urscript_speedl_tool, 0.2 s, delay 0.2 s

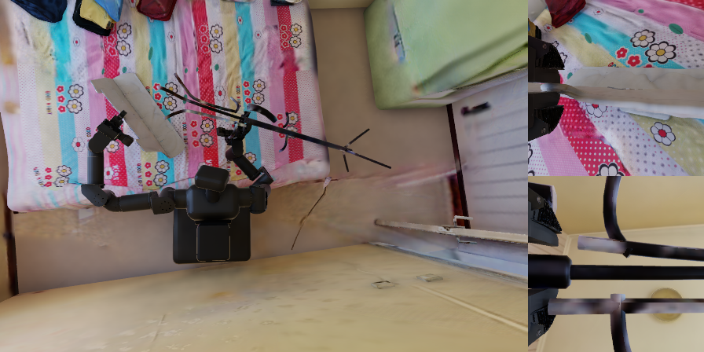R 202 1823 476, 31 -89 34, 8 -33 -94, 45. L -506 1941 493, 5 81 58, -67 46 -58, 9. Camera 2223, 15 98 8, 99 -15 0

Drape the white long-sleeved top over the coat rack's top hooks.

speedl(in_tool([0.000, 0.000, 0.000, 0.00, 0.00, 0.00]), a=5) # right
rq_move(255) # right
speedl(in_tool([-0.127, -0.007, -0.141, 0.37, 0.01, -0.12]), a=5) # left
rq_move(255) # left
